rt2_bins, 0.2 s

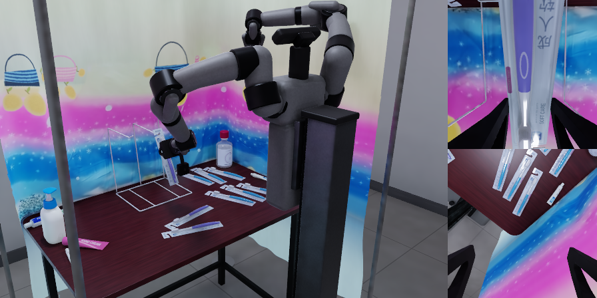R 361 -169 472, 4 0 -100, 67 -74 2, 89. L 474 172 242, 89 -4 -46, 3 100 -2, 39. Camera -844 991 811, 72 -61 -34, -65 -76 0

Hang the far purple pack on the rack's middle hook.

0 128 128 128 128 128 128 3 131 128 127 129 127 128 157
